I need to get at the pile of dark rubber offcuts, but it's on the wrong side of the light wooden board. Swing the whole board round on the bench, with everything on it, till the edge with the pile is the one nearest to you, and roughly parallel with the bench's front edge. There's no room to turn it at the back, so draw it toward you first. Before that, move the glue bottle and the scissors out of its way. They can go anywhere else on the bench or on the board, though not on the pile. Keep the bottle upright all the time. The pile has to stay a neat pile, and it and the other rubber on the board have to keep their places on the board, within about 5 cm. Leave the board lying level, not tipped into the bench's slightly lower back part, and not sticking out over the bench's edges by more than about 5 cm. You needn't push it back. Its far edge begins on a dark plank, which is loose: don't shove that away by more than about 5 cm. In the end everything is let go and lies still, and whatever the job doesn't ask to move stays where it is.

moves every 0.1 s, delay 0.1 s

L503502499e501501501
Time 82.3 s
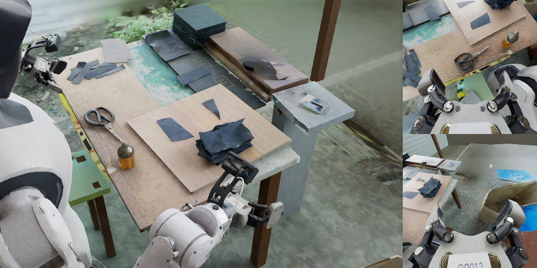C541 R536686413567526569572499430127e454735353 L393709555580559511513501401126e307712490

L510508495499503501500e503502504
L521514489498507501500e506505508
L530520483498510502500e509507512
L537525477499513502500e512508514
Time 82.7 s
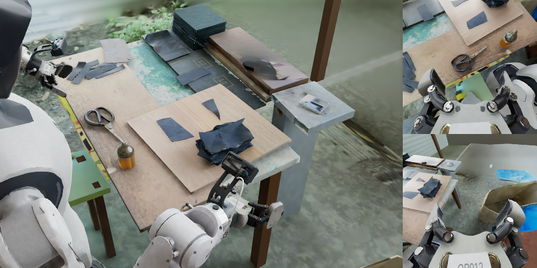C541 R536686413567526569572499430127e454735353 L398713552580560506507500400126e309713492

L543528470499516502500e514509516
L546529463499518503500e516509518
L545529457499519503500e517508519
L541528454500519503500e517507518
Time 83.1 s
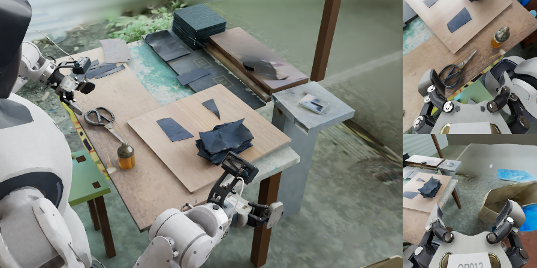C541 R536686413567526569572499430127e454735353 L415725540576563488486499401126e314716498

L536527453501519504500e516506517
L530524453502518504500e516505516
L524521457502517503500e514504514
L517517463502514502500e512503511
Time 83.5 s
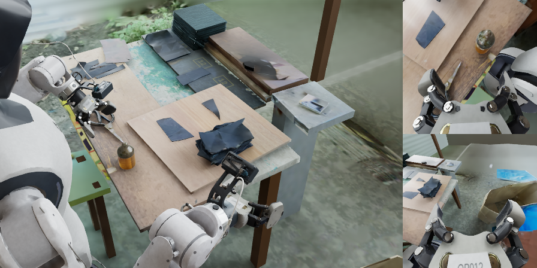C541 R536686413567526569572499430127e454735353 L428735523568568472462499407126e320719505

L512513472502510502500e509502509
L506508482501507501500e506501506
L503502492501503500500e503500503
hold
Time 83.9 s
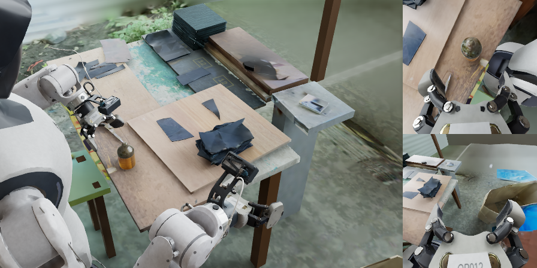C541 R536686413567526569572499430127e454735353 L432740513562570465451500413126e323719507

hold
hold
hold
L504504498500500500490
L507508495500500500490
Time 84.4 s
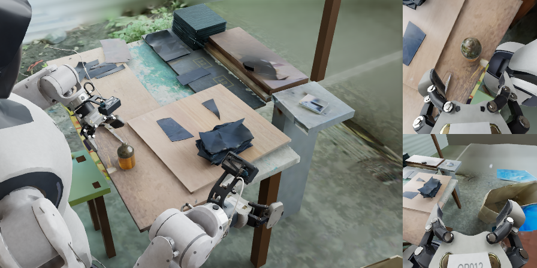C541 R536686413567526569572499430127e454735353 L433740513562570466451501413125e323719508

L509510492499500500493e500494510
L506506495e494487516
L503509496500501502488
L505511495500500501488
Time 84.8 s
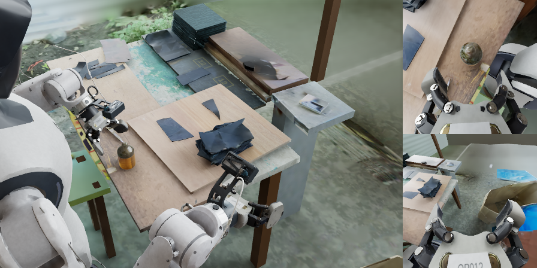C541 R536686413567526569572499430127e454735353 L436743511563570465451501413114e323718510

L509511493500500500492
L507508494e501496508
L508508495499500500486e501493512
L506512496500500501487
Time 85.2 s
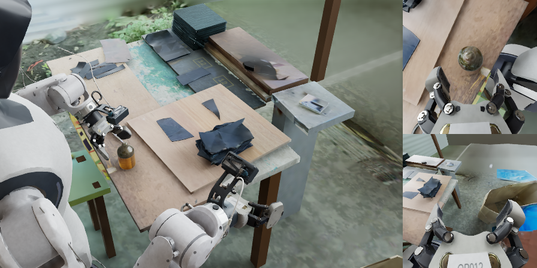C541 R536686413567526569572499430127e454735353 L439746508563570465451501413102e325718511

L507511495499500501491
L508509495499500500487
L508509496500500500488e505500505
L507509495499500500492e504498507
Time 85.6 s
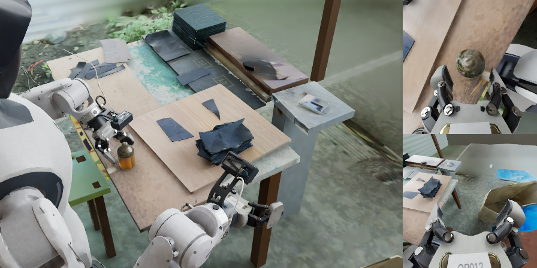C541 R536686413567526569572499430127e454735353 L442750507562570465451501413085e326718513

L503506497500500501460
L501503499500500501460
L500501501500500500472
L500501501500500500485
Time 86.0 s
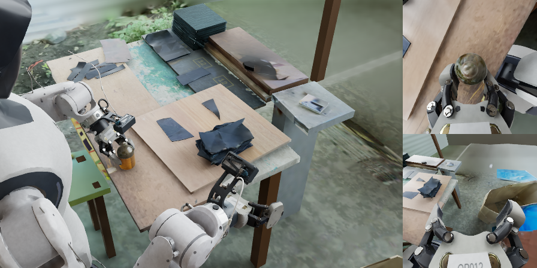C541 R536686413567526569572499430127e454735353 L443752506562570465451500413056e327718514

L500501501500500500485
L500501501500500500485
L500495501
L499489501
L500483501
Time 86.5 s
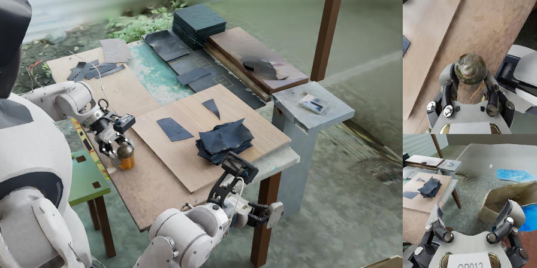C541 R536686413567526569572499430127e454735353 L443751506562570465451500413056e327718515

L501486500
L502486500
L501485499e501492511
L501482500e501492511
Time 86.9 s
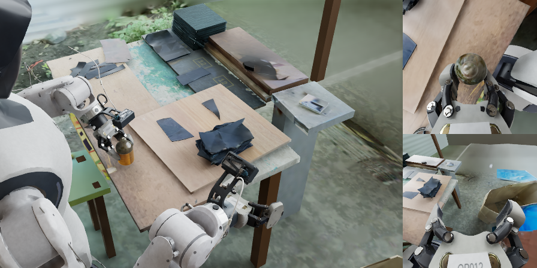C541 R536686413567526569572499430127e454735353 L443746506562570465451499413056e327716517

L501487500
L501492500
L501496499
L501498499
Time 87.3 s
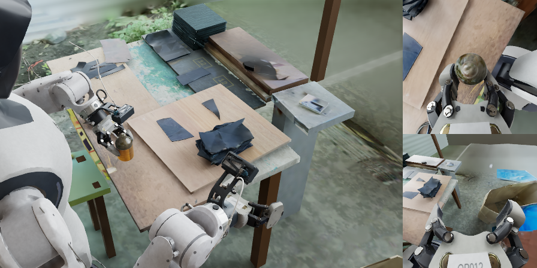C541 R536686413567526569572499430127e454735353 L443742506562570465451500413056e327714519

L501498499
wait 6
L501501504500499500490e501500501
L506502515501497500490e504501502
L512504531502493499490e508503503
L518505547503489499490e512504504
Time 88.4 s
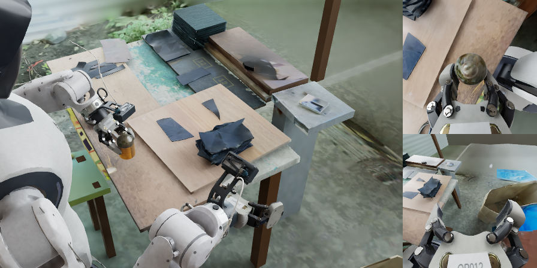C541 R536686413567526569572499430127e454735353 L445742509563570467453501412056e329715520

L521505560504486499490e516505506
L523503573504484498490e520505508
L523501582504482497490e523504509
L520500590504479497490e525503510
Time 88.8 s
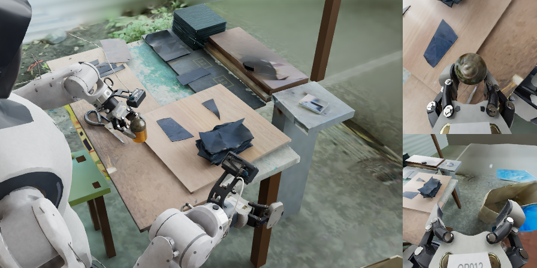C541 R536686413567526569572499430127e454735353 L452744534569571484471507405056e335716523

L517499594503478497490e528502510
L513498596502478497490e531501511
L508497596501478497490e533499512
L503497593500478498490e534496512
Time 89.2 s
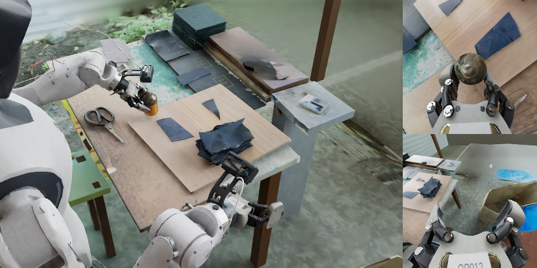C541 R536686413567526569572499430127e454735353 L458744572572568509500512401056e346717527

L500498587499478498490e534494512
L497499579498479497490e533492511
L495502569497481497490e532490511
L493504560496483498490e531488510
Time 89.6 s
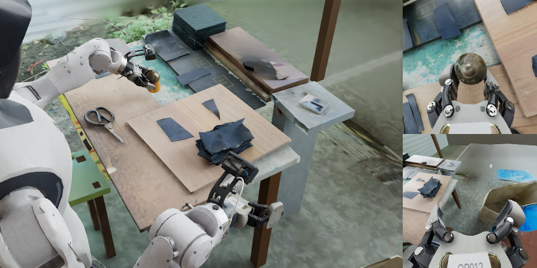C541 R536686413567526569572499430127e454735353 L457744606569567529530511405056e359714531

L494506551496485499490e530487509
L495507542495486499490e528486508
L497508532495488499490e525486507
L498508524495491499490e521487506
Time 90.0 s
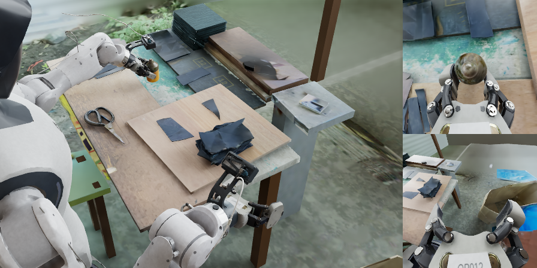C541 R536686413567526569572499430127e454735353 L454747625562568539549506413056e370709535

L499508517496493499490e518488505
L499507512496494500490e514490504
L500505507497496500490e510492503
L501503504e506495502
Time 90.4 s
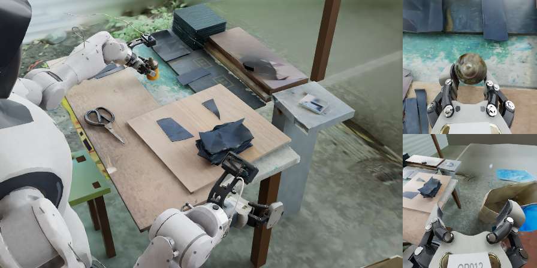C541 R536686413567526569572499430127e454735353 L453750632558570541557501418056e376705537

L501502501e503498500
hold
hold
hold
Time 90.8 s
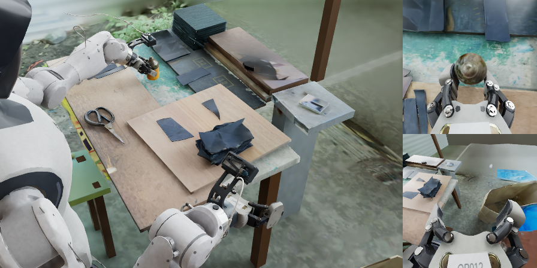C541 R536686413567526569572499430127e454735353 L453750632558570542558501418056e378704537

hold
L500503500
L500504500
L500505500
L501505500
L501505500
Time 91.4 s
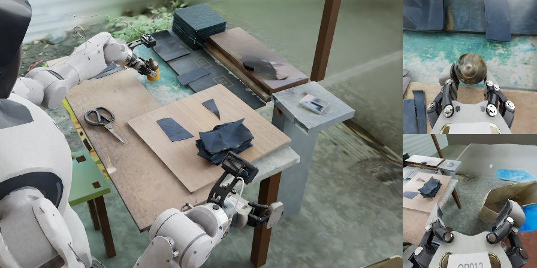C541 R536686413567526569572499430127e454735353 L453751633558570542558501418056e378704537

L500505499
L500503500
L500504500
L500506500
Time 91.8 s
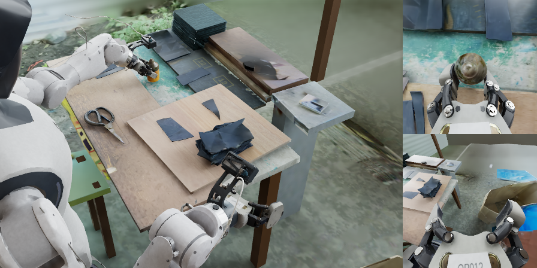C541 R536686413567526569572499430127e454735353 L453753633558570542558500418056e378704537

L500504499
L501504499
L500505500
L499506500
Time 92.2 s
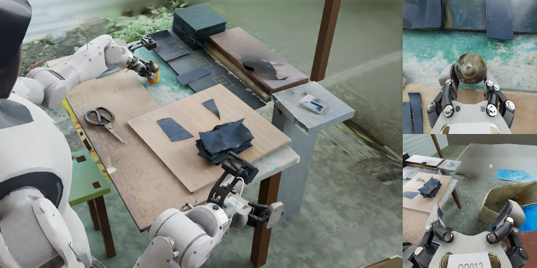C541 R536686413567526569572499430127e454735353 L453754633558570542558501418056e378704537

L500502500500500500540
L501501499500500500540
L500501499500500500540
L500501499500500500526
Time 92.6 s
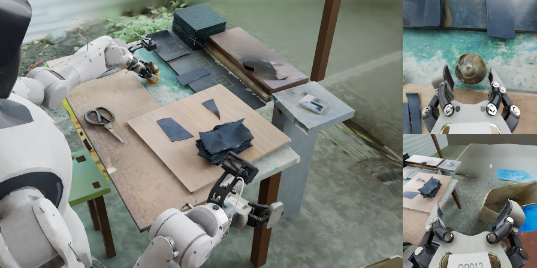C541 R536686413567526569572499430127e454735353 L453755633558570542558500418090e378703537

L499502500500500501514
L499502500499500501505
hold
hold
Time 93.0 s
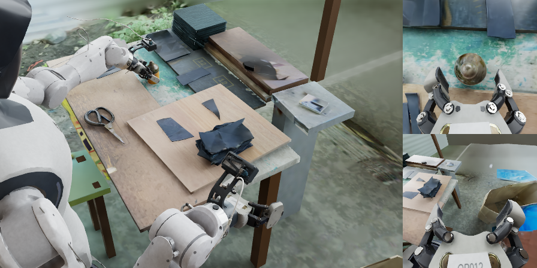C541 R536686413567526569572499430127e454735353 L453755632558570541558500418109e379703537

hold
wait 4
L499498499e497503499
L496492498e493507497
L492484497500499499500e488511496
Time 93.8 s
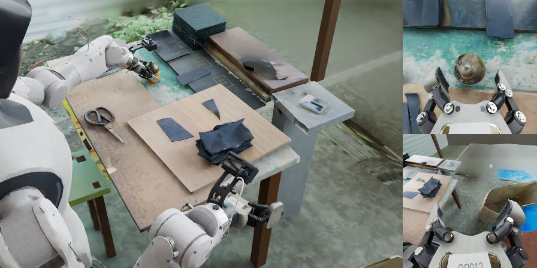C541 R536686413567526569572499430127e454735353 L453754632558571541557500418109e378704537

L488477495e484514494
L485472492e481515494
L482470490e480514493
L481472490e481513494
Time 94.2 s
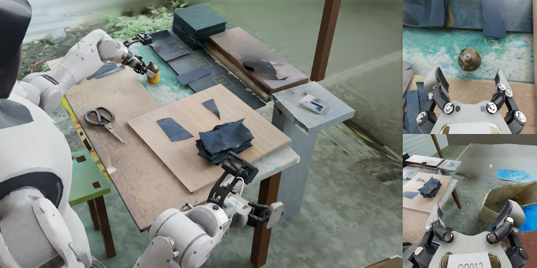C541 R536686413567526569572499430127e454735353 L449746629558571540558499419109e373708535

L483477491e484510494
L489485494502500500500e489506496
L495493498e495503498
L498499499
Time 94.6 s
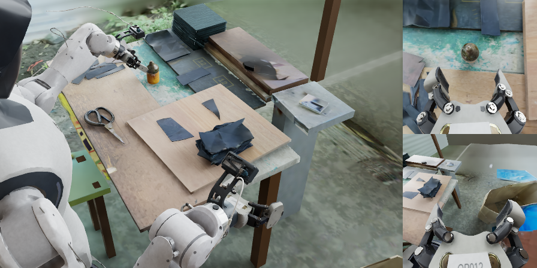C541 R536686413567526569572499430127e454735353 L444738625558570541558500418109e368712533

hold
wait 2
L501498499500501500500e500499501
L507491496502503501500e500497503
L515481493504507501500e501494505
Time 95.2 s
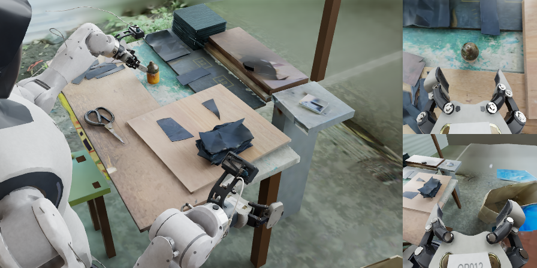C541 R536686413567526569572499430127e454735353 L444737625558570541557501418109e367711534

L524470488507510502500e501490508
L529463483508513503500e501486511
L534460475510516504500e501483512
L534459470512518506500e500481513
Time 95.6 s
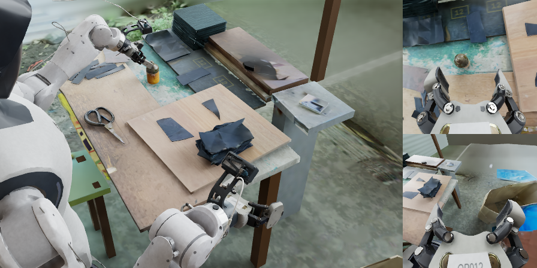C541 R536686413567526569572499430127e454735353 L453726619562569538544510411109e367707537

L533462463512520508500e499479514
L530467458512522510500e498476515
L525475454513523512500e497475514
L518484451513522514500e495474513
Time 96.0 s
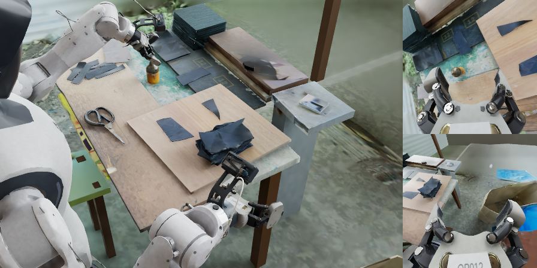C541 R536686413567526569572499430127e454735353 L466713603563571531514528405109e367699542

L510494449512522516500e493474512
L500504451511522517500e491473511
L490513454510521519500e489473510
L480521459509519521500e488473509
